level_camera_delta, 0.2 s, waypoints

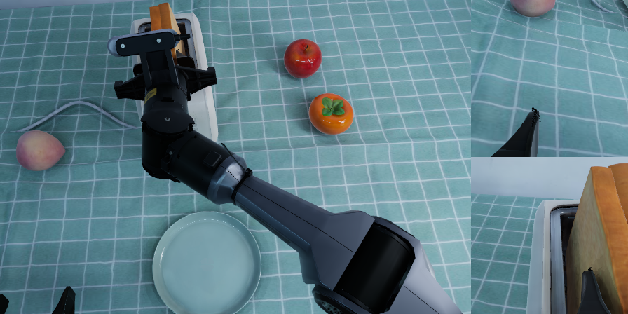R -110 493 403, -13 44 89, 99 -3 16, 36. L -284 582 53, 2 43 90, 98 -21 8, 100. Camera 682, 0 90 43, 100 0 0

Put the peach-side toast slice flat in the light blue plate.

R500499499500500500491
